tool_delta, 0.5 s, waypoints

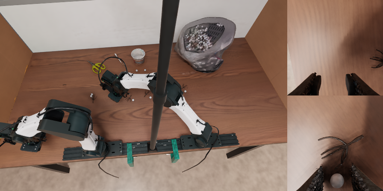R -183 864 498, -28 95 17, 51 -1 86, 27. L -527 793 202, -34 94 2, 6 0 100, 27. Camera 879, -2 86 51, 100 2 0

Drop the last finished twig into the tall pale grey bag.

R521493470499500501501 L500500500500500500499
